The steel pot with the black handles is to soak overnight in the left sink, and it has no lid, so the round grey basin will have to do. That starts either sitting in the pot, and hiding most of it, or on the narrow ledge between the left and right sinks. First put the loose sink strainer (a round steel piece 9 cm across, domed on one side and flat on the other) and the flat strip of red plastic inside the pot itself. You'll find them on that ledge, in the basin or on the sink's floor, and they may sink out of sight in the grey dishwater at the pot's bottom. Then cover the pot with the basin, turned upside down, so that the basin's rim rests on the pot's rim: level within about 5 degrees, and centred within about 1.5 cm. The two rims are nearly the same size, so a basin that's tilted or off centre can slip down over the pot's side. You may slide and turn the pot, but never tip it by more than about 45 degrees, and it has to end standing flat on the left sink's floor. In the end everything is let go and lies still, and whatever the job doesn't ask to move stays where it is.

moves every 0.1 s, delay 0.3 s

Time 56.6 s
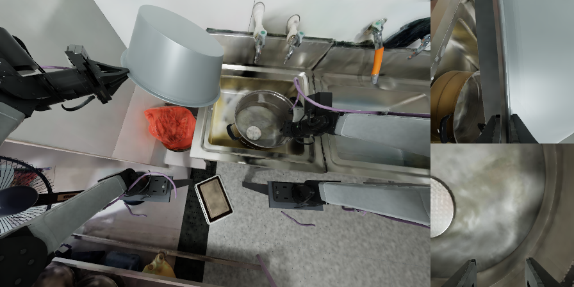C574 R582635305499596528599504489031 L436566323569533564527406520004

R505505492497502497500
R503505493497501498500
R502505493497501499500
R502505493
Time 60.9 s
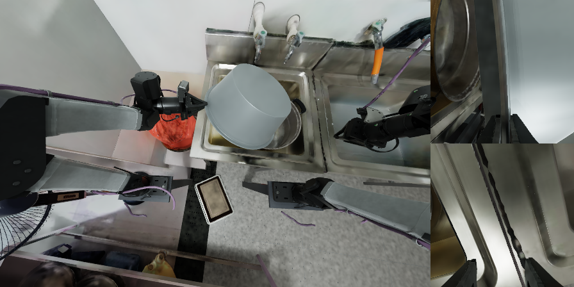C574 R620610287505599514590501457031 L491598319597519517517403516004

R509482519509494495500 L531495512508505491497
R507484519509494495500 L536497516508506491497
R508483521509495495500 L530496513507505492497
R508483521510495495500 L525494509507504493497
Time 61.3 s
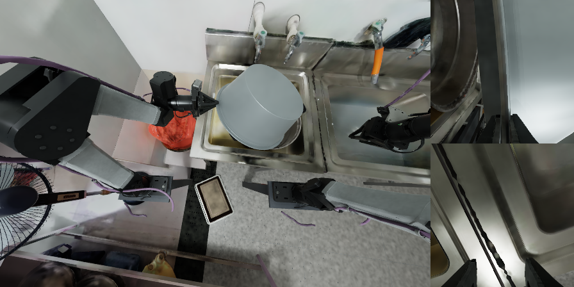C574 R628606286506599515588501453031 L502601322599514509513402513004

R509483521510496494500 L521492509507503493497
R509485519509496494500 L520493510507502493497
R507488515507497495500 L518495510505501494497
R504491510505498496500 L514496508504500495497
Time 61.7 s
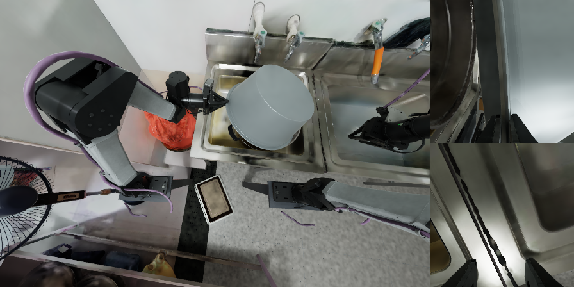C574 R628605286505599515589502455031 L512604325600509501509401511004

R503494506503499498500 L511495507504499496497
R501496502 L510495507504499496497
R501497500 L510495508504499496497
R500499499 L510496508504498496497
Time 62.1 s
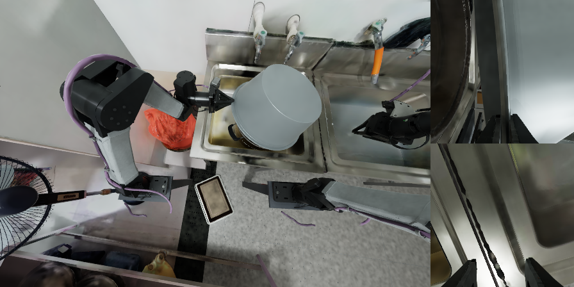C574 R630603290508597521591502458031 L517605326600505496506401509004

L509497508504498496497
L507496507503497497497
L505495507503496497497
L503494506503496497497
